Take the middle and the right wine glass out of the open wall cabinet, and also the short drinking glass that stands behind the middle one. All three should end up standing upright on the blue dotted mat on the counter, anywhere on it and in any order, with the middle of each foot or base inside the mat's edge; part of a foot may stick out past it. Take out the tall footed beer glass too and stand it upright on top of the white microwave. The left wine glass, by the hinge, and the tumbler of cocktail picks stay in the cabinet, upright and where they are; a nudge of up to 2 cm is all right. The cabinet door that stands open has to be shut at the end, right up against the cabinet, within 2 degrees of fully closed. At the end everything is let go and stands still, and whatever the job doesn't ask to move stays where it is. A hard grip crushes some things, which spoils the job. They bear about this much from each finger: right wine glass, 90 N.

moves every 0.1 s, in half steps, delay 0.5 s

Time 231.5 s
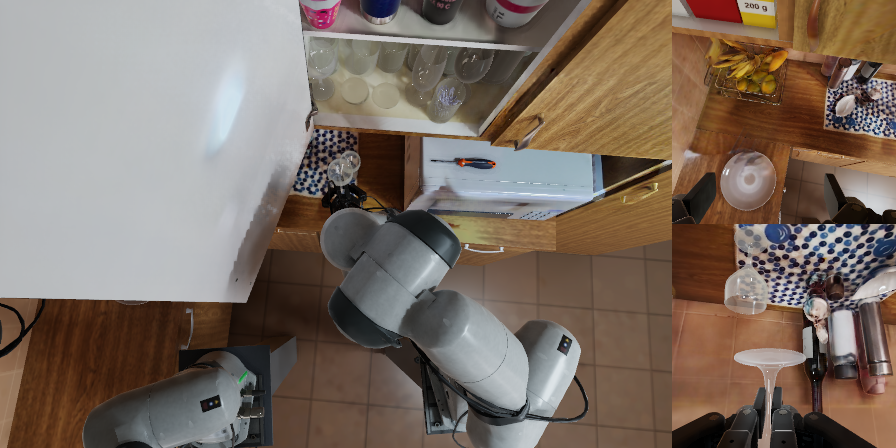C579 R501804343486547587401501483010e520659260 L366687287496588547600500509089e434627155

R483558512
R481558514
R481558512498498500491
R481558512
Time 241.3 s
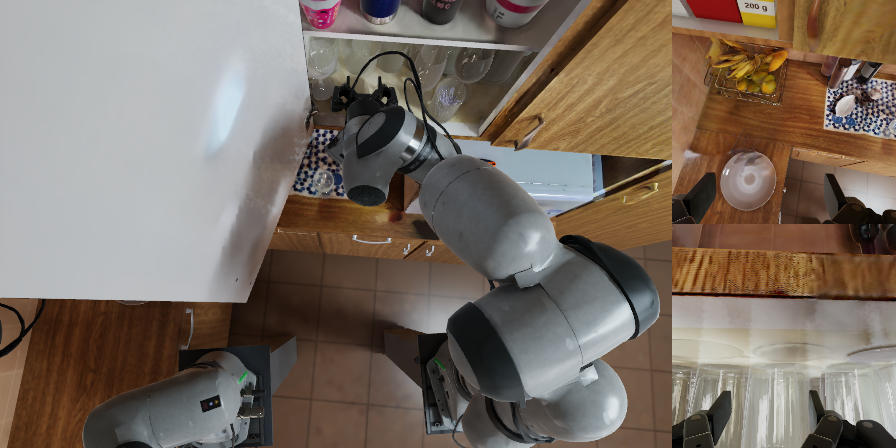C579 R514723380502545589400501502067e556620246 L366687287496588547600500509089e434627155

R498502518
R500502516
R500504518
R498504518
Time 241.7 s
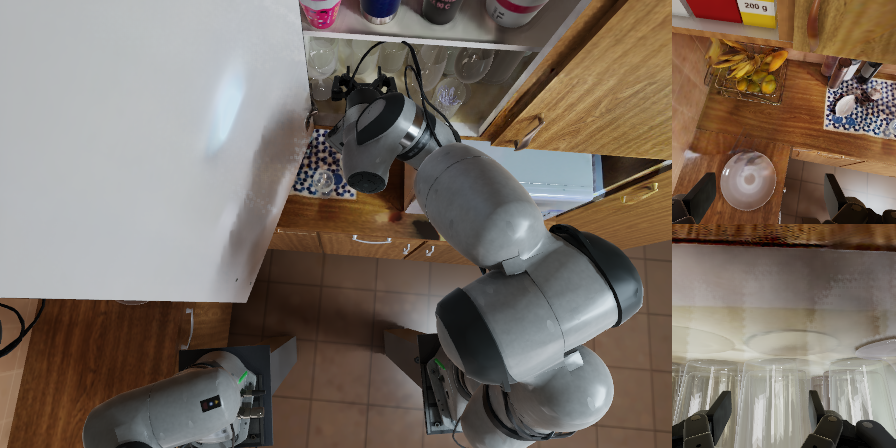C579 R514723385502545589400501502067e554622249 L366687287496588547600500509089e434627155

R498502516
R500502516
R499502510
R498502504
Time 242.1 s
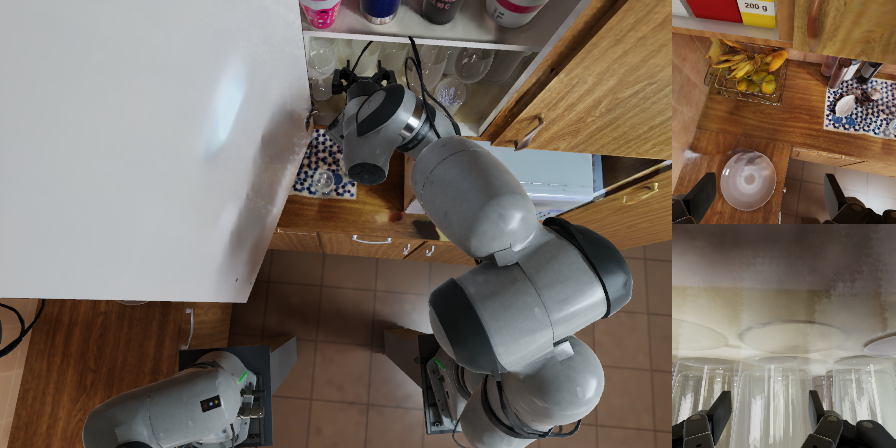C579 R514723388502545589400501502067e553624252 L366687287496588547600500509089e434627155

hold
hold
R500502500498502500460
R500502500498502500460
